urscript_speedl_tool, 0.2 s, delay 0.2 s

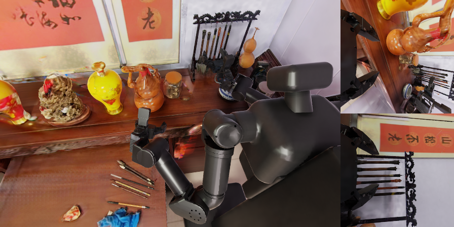R 246 669 968, -25 -18 95, 97 2 26, 103. L -83 821 550, 22 57 79, 97 -2 -25, 103. Camera 1173, 0 81 59, 100 0 0

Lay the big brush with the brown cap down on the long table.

speedl(in_tool([-0.001, 0.002, 0.001, 0.00, 0.00, 0.00]), a=5) # right
rq_move(0) # right
speedl(in_tool([0.000, 0.000, 0.000, 0.00, 0.00, 0.00]), a=5) # left
rq_move(0) # left
